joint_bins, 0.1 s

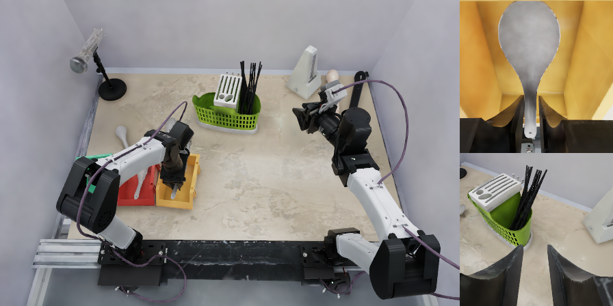R joints 5 62 42 15 -24 -2, 368 -193 280, 86 50 -10, 51 -86 0, 30. L joints -27 91 54 -49 -2 -21, 214 187 54, 8 -2 -100, -11 -99 1, 14. Camera -152 11 975, 47 0 -88, 1 -100 0

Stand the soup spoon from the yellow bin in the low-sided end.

128 128 128 128 128 128 91 127 124 130 125 128 128 0
